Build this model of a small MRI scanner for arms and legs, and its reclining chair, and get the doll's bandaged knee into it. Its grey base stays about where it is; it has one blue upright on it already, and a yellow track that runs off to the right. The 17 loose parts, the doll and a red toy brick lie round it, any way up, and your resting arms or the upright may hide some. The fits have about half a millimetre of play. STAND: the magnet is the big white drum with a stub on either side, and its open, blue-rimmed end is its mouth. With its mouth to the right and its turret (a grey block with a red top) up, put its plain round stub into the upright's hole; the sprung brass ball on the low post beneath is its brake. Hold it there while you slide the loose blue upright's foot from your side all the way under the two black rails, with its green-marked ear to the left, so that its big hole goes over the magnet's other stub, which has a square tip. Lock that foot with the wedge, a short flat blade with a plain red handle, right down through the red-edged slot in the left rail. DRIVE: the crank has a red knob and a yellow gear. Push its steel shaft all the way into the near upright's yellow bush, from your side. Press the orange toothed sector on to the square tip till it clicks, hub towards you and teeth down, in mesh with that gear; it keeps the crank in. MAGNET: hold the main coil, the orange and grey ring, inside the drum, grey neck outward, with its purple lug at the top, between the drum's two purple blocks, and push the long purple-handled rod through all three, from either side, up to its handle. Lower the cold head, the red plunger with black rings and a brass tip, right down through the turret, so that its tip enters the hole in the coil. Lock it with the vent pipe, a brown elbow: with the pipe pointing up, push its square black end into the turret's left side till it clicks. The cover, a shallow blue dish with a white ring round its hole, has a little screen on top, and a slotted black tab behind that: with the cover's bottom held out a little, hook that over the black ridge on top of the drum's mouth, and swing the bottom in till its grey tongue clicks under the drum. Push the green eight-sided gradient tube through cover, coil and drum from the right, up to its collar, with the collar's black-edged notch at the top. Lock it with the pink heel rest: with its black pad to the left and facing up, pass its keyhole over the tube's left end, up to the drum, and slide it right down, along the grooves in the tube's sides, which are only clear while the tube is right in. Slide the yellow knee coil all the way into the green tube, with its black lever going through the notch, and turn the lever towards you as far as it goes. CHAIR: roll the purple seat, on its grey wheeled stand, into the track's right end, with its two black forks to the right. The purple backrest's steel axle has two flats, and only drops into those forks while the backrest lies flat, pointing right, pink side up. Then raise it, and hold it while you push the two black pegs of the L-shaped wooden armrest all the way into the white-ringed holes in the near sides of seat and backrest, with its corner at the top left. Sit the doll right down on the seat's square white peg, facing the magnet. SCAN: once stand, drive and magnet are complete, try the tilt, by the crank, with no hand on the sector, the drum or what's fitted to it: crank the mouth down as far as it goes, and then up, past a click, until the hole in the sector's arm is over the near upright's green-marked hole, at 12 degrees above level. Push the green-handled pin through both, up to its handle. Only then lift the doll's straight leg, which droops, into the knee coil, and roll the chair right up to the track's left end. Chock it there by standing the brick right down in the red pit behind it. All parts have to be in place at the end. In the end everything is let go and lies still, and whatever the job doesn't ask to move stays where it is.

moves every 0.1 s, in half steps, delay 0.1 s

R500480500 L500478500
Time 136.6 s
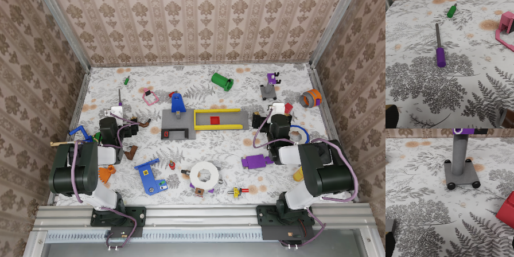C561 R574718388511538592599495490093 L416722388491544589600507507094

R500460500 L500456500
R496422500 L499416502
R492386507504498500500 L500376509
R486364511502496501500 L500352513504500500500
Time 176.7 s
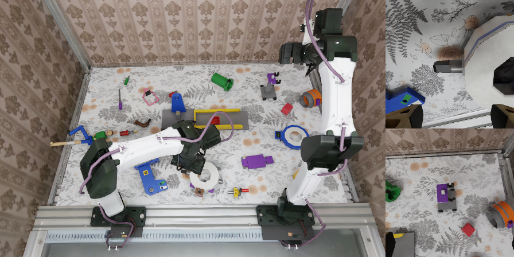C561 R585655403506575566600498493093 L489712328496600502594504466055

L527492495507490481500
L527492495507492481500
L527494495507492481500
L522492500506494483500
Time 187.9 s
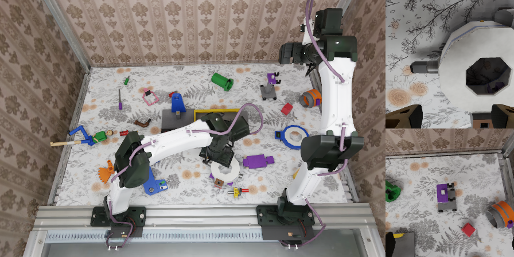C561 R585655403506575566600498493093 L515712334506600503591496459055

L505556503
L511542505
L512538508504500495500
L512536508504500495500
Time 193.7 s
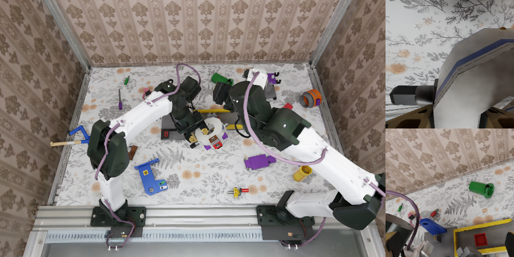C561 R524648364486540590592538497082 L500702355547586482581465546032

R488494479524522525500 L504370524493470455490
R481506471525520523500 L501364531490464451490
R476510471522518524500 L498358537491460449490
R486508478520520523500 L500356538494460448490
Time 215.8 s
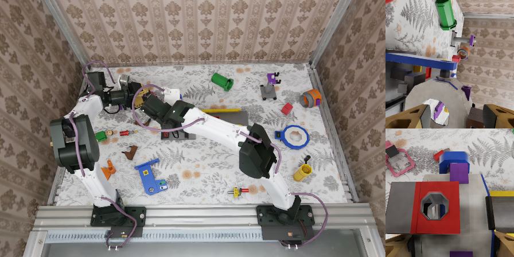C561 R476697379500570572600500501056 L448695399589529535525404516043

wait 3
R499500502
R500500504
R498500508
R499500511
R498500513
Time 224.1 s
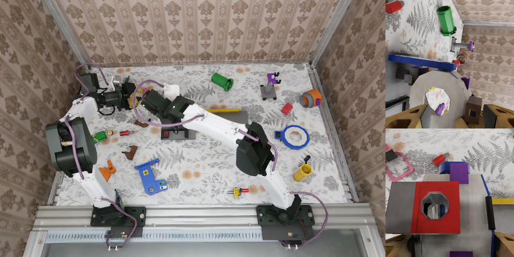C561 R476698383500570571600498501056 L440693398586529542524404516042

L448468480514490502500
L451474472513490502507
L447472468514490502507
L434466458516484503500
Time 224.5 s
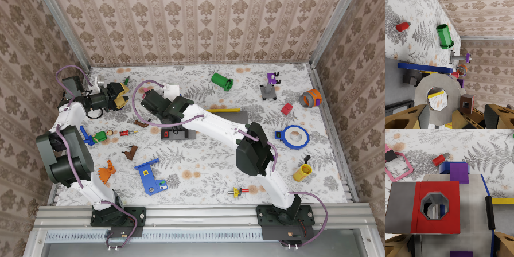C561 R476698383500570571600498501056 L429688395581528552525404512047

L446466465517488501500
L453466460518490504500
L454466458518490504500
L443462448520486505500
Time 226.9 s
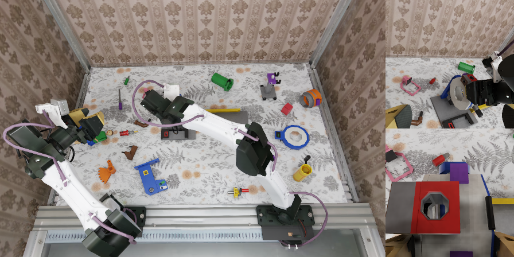C561 R476698383500570571600498501056 L421653351554516582581466453072

L569472471530530543500
L567476470529530542500
L544482481521520530500
L536488484518516528500
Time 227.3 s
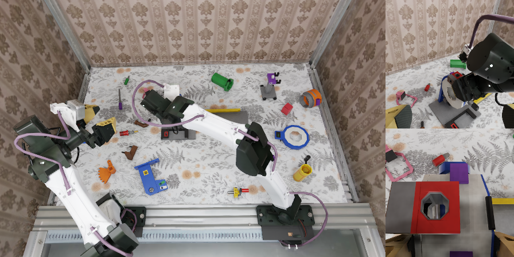C561 R476698383500570571600498501056 L432649347564516575577490437072

L532494484517514526500
L534492485516516527500
L523490489512512521500
L520492492511510519500
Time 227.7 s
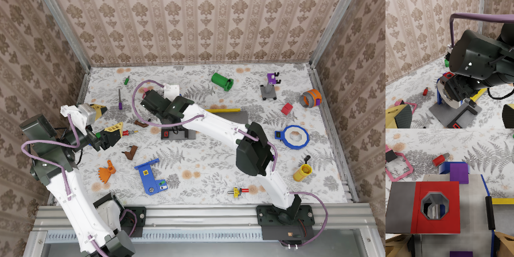C561 R476698383500570571600498501056 L438648344569518570571505430072

L518494491510508516500
L518496491508508515500
L517496492508508515500
L515496492508508515500
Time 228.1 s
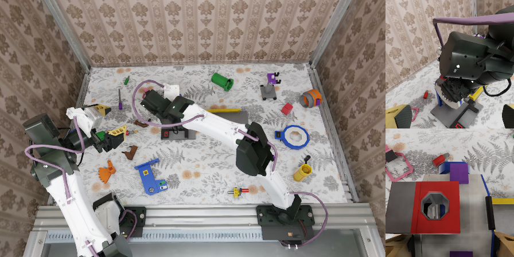C561 R476698383500570571600498501056 L441648342571520568567513427072

L515494492508508515500
L512492493507506512500
L509492495506504510500
L505492498504502506500
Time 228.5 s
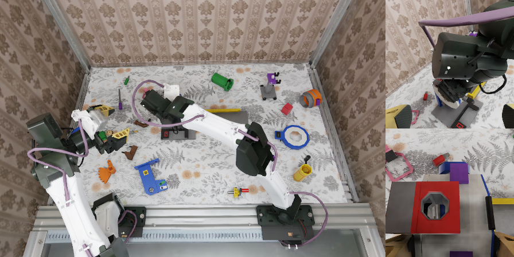C561 R476698383500570571600498501056 L444648341573522565562520424072

L502492501
L502492501
L500492500
L500492500
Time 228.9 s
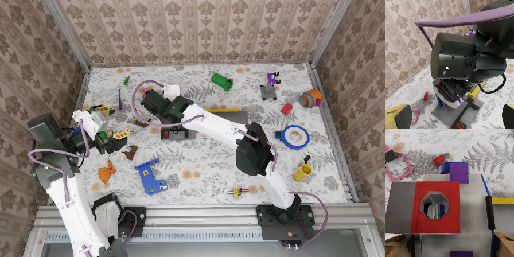C561 R476698383500570571600498501056 L444648341573522565562520424072

L500494500
hold
L498502504
L498502504
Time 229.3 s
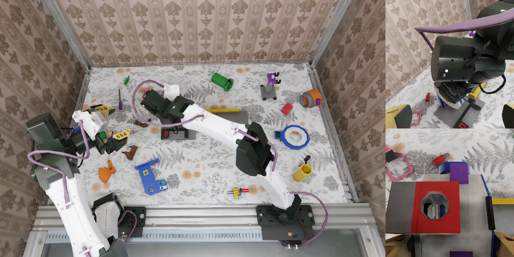C561 R476697383500570571600498501056 L444647340572522565562522424072

L498500504
L498500504
hold
hold
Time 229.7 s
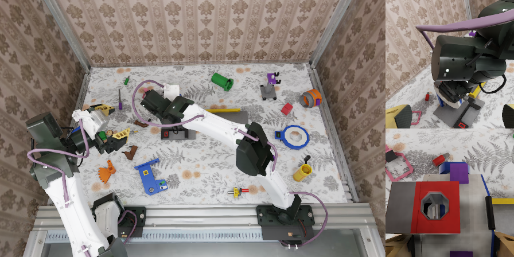C561 R476697383500570571600498501056 L444647340572522565562522424072

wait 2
L519504489507510512500
L536508480513520524500
L547514471518528533500
L543520470522528537500
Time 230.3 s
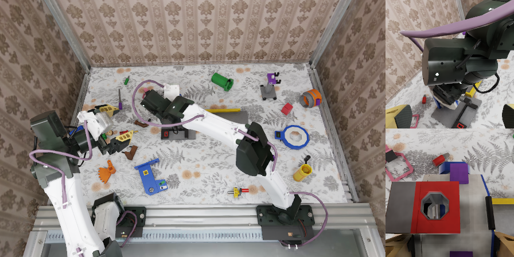C561 R476697383500570571600498501056 L448648339576525560554527420072

L536530471521528539500
L533538472521528541500
L531544473520528543500
L527550475520528543500
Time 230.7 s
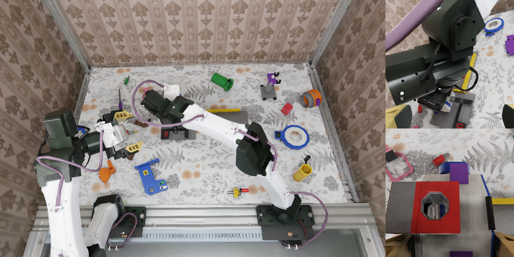C561 R476697383500570571600498501056 L456652333581534547531543415072

L520560481517526543500
L516568485514526544500
L511580490511524547500
L507590494508524548500
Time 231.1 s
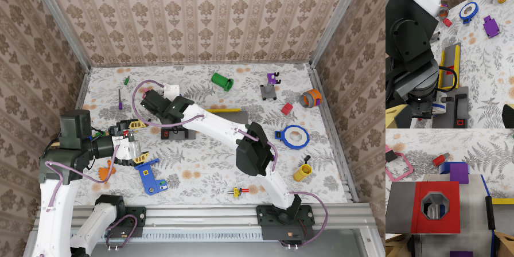C561 R476697383500570571600498501056 L462659328580549535501556417072

L502600496505522551500
L497606496505520551500
L494608495504520553500
L489608495506520554500
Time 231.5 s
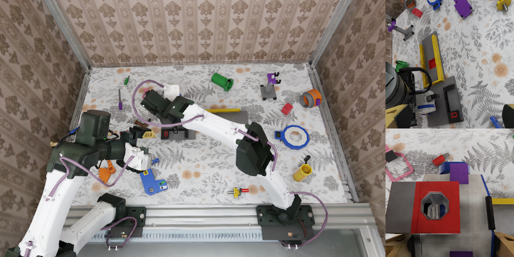C561 R476697383501570571600499501056 L464670326572564526478556420072

L486606498506518554500
L480606500507518554500
L476604500507516554500
L471602500509516555500
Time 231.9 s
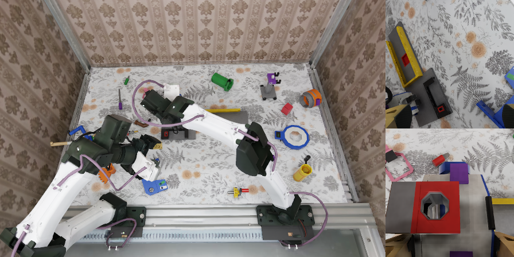C561 R476697383500570571600499501056 L464684324557580519454550426072

L467598500512516554500
L463594503512516554500
L460588505515516553500
L459584507517518552500
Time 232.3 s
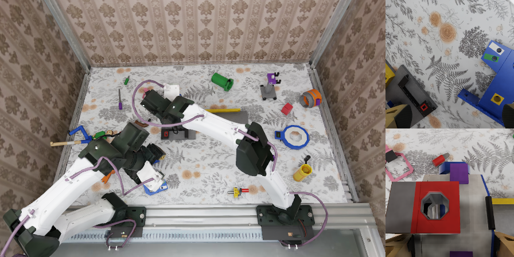C561 R476697383501570571600499501056 L461698322536592516434537435072

L458576509520518551500
L459570512522518548500
L460562514522516546500
L462556515522514542500
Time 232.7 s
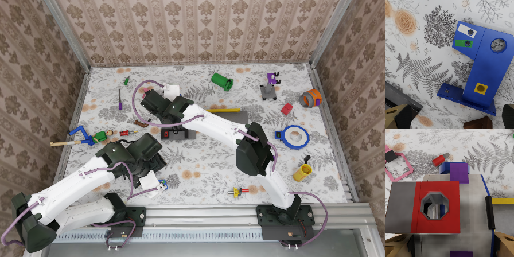C561 R476697383501570571600499501056 L456710321511598519417519447072

L468542516519510534500
L468536516519510529500
L469532514518510526500
L471530510517510526500
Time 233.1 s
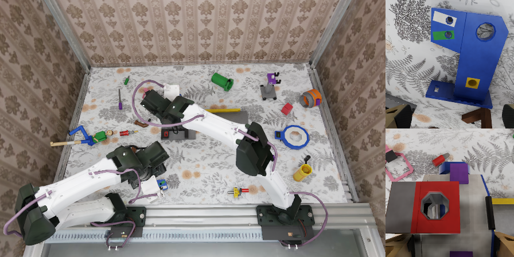C561 R476697383501570571600499501056 L453714322500597525412512454072

L472528509513508524500
L476522509511504519500
L476522509511504519500
L474524508512506521500
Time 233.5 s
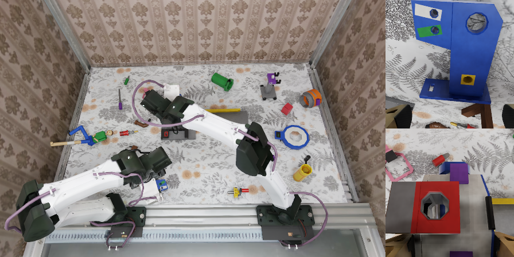C561 R476697383501570571600499501056 L451716323493595530409507459072

L472526507513508524500
L475522506511506519500
L479516508509504513500
L481512507506500510500
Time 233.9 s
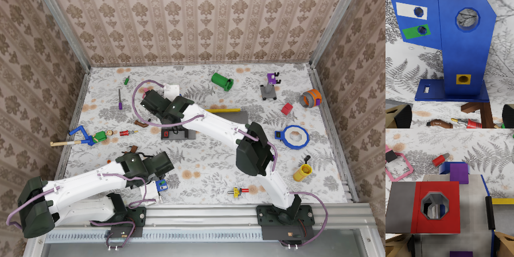C561 R476697383501570571600499501056 L450718323488593534407502463072

L482512505505500509500
L481514502503500508500
L482514500503500508500
L486510502502500505500
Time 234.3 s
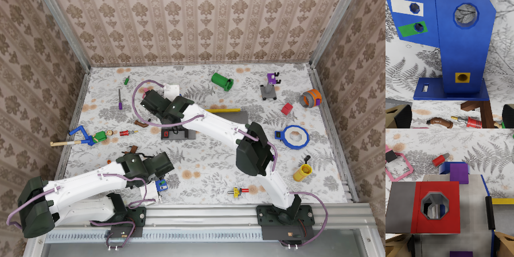C561 R476697383501570571600499501056 L449719323487592536407501463072

L492504503
L496502503
hold
hold
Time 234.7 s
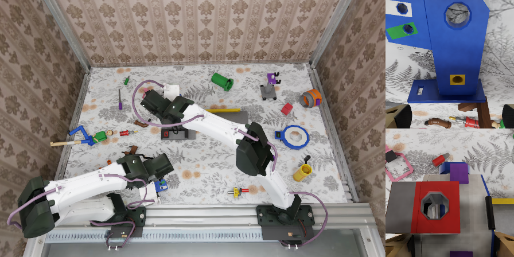C561 R476697383501570571600499501056 L448720324485592536407499464073

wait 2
L496510505500498500500
L490520511
L489526515502496501500
L492528516
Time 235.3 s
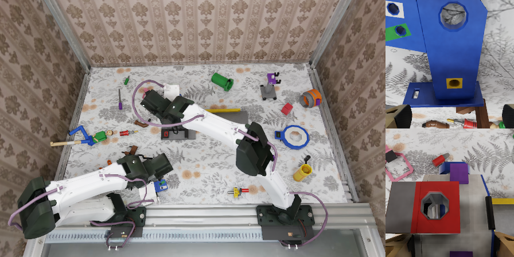C561 R476697383501570571600499501056 L447722324484592536407498463073

L499526517
L500526518
L503526517
L503526517
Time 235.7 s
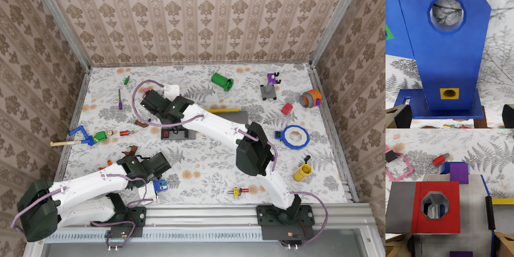C561 R476697383501570571600499501056 L445727326484592537407499462073

L503518512
L504516511
L505516509
L500520509
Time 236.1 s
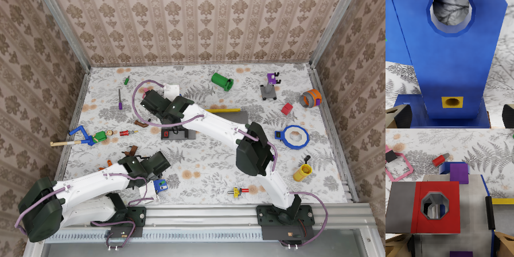C561 R476697383501570571600499501056 L445729328484591538407499463073

L500520509
L500520509
L503520508
L502514505
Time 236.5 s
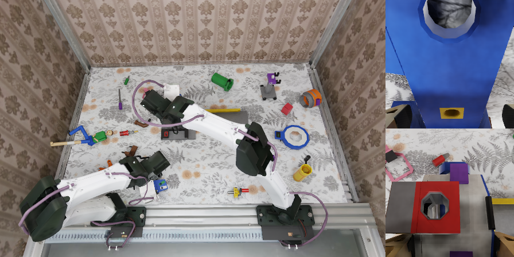C561 R476697383501570571600499501056 L444732329484591538407499463073

L503510504
L504506502
L503506499
L501506498
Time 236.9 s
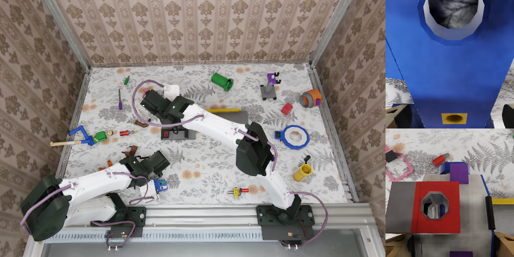C561 R476697383501570571600499501056 L445733330484591538407500463073

L501506498
L501504498
L501504498
hold
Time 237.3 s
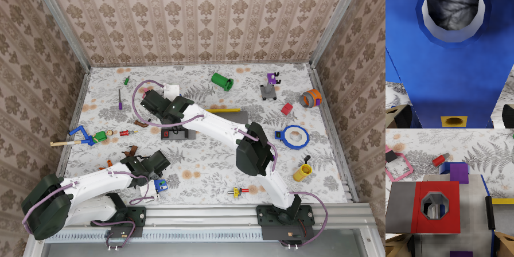C561 R476697383501570571600499501056 L445733330483591538407499463073

hold
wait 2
L501500498499500497460
L501500498498500499460
L501500498500500500460
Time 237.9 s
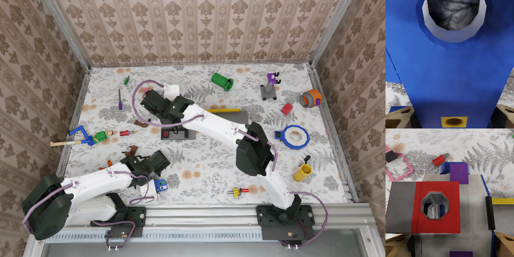C561 R476697383501570571600499501056 L445733330484591538407499462051

L499500497500500500460
L499500497500500500460
L501500498500500500460
hold
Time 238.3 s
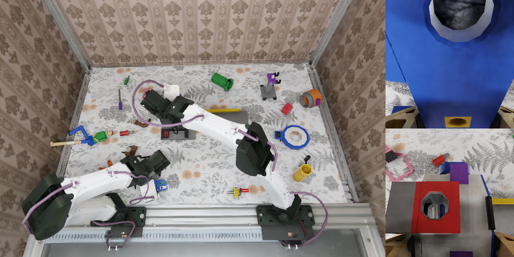C561 R476697383501570572600499501056 L445733330484591538407499462048

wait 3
L498472499
L498446499
L504436502504492495490
L514434509514484489490
L517446510518476484490
L516452512521470483490
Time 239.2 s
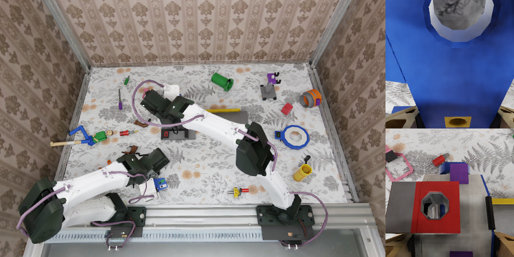C561 R476697383501570572600499501056 L445728329485592537409501459048

L516448523526464482490
L519444529533462478490
L522444533534460474490
L524444534535460472490
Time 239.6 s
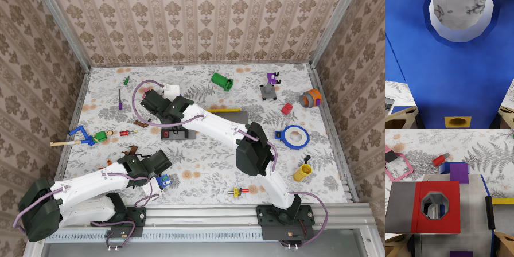C561 R476697383501570572600499501056 L447725329486590541416511447048

L525444536536458471490
L529444536537458469490
L531444537538458467490
L533444538538458463490
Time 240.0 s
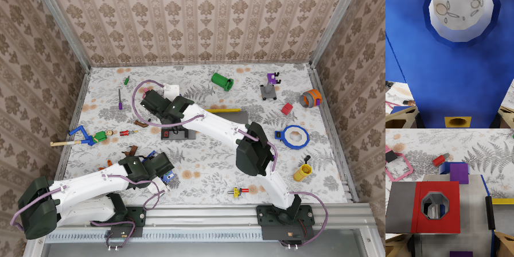C561 R476697383501570572600499501056 L449723330487587548427524436048

L535444539539456461490
L537444538539456459490
L545444537541456455490
L545446537541456455490
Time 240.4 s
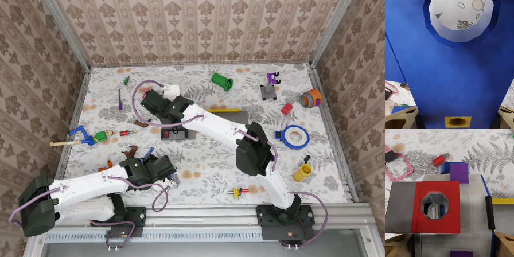C561 R476697383501570572600499501056 L451720332487583554443539427048

L544446534540456453490
L544446534539458450490
L544444532540458448490
L545446530540458448490
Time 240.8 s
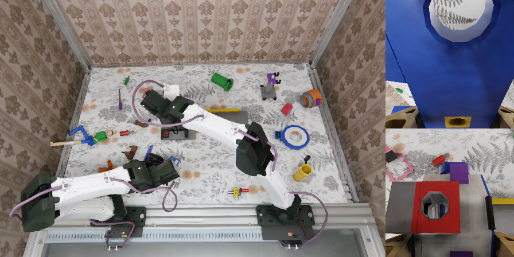C561 R476697383501570572600499501056 L455718333490578561464555424048

L545448526538458447490
L543446525538458447490
L543446522537458445490
L543444522538460443490
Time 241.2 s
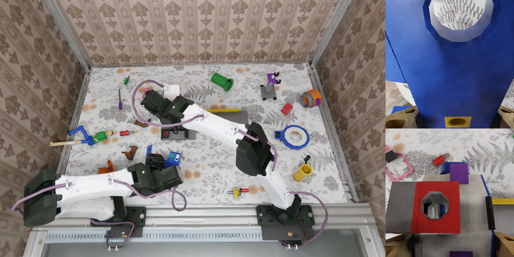C561 R476697383501570572600499501056 L458717333491573568486566427048

L543444522539460441490
L543444522537462440490
L541446522536462442490
L540446519536464442490
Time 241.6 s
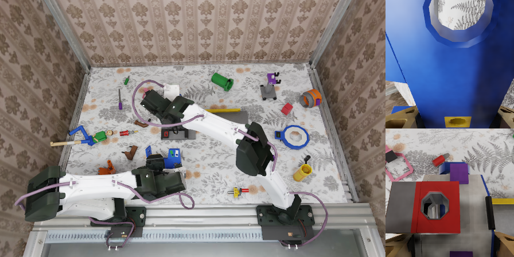C561 R476697383501570572600499501056 L461715333494567574511574433048

L540448519536464442490
L541448522535466439490
L540450523535468441490
L540452523534470443490
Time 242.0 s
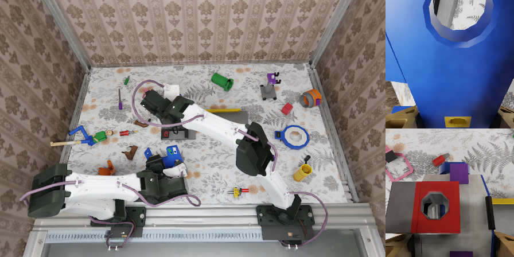C561 R476697383501570572600499501056 L463714333495562578534575443048

L537456524532472447490
L535458523531474448490
L530460521529480458490
L525462518525486470490
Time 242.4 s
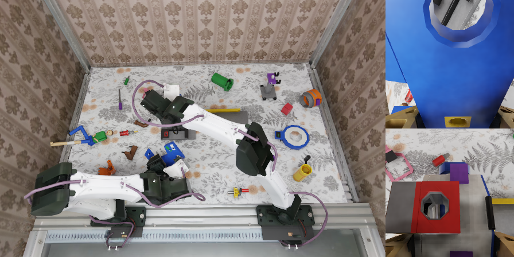C561 R476697383501570572600499501056 L466713334496557582553570453048

L519464516521490479490
L517464515520494485490
L517464515519494487490
L517464515519496487490
